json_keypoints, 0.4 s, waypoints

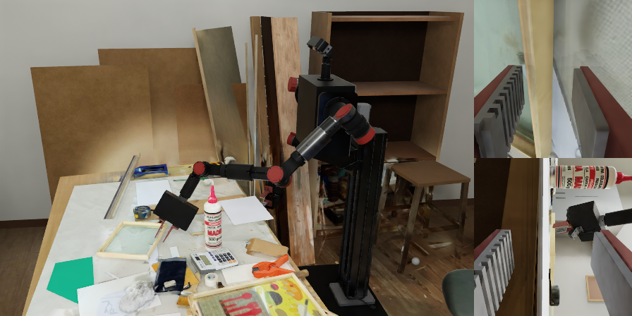R 269 63 12, 59 81 0, -1 0 100, 38. L 699 364 33, 52 15 -84, -85 21 -49, 24. Camera 570 1776 849, -10 -93 -34, -99 11 0
{"right": {"points": [199.1, -34.0, 11.7, 269.7, 63.1, -17.0, 269.1, 63.4, 40.8]}, "left": {"points": [636.5, 345.3, 134.3, 680.3, 368.3, 22.8, 717.3, 359.1, 44.0]}}

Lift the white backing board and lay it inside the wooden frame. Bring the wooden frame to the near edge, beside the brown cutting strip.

{"right": {"points": [203.5, -31.5, 13.2, 274.0, 65.6, -16.1, 273.8, 65.8, 42.2]}, "left": {"points": [638.3, 344.3, 131.3, 682.9, 367.0, 20.2, 718.4, 358.2, 40.6]}}
